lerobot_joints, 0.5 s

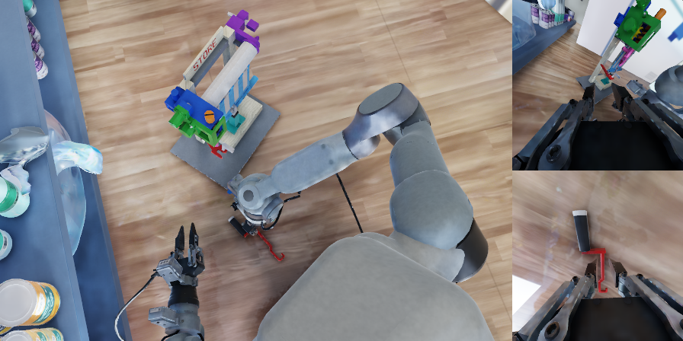R joints -25 53 -63 87 126 -22 52, 268 -122 25, -10 9 -99, -6 -99 -8, 23. L joints 86 -58 -5 -104 -43 0 14, 368 20 252, 69 -67 -27, -50 -71 50, 30. Camera 116 44 1433, 19 -20 -96, -72 -69 0
{"right_j1.pos": -24.5, "right_j2.pos": 52.6, "right_j3.pos": -62.6, "right_j4.pos": 87.1, "right_j5.pos": 125.9, "right_j6.pos": -21.8, "right_j7.pos": 51.8, "right_grip.pos": 23, "left_j1.pos": 86.2, "left_j2.pos": -58.3, "left_j3.pos": -5.0, "left_j4.pos": -104.0, "left_j5.pos": -42.5, "left_j6.pos": 0.5, "left_j7.pos": 13.7, "left_grip.pos": 30}

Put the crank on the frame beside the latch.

{"right_j1.pos": -25.1, "right_j2.pos": 53.5, "right_j3.pos": -62.9, "right_j4.pos": 85.4, "right_j5.pos": 125.1, "right_j6.pos": -21.6, "right_j7.pos": 50.7, "right_grip.pos": 22, "left_j1.pos": 86.2, "left_j2.pos": -58.3, "left_j3.pos": -5.0, "left_j4.pos": -104.0, "left_j5.pos": -42.5, "left_j6.pos": 0.5, "left_j7.pos": 13.7, "left_grip.pos": 30}
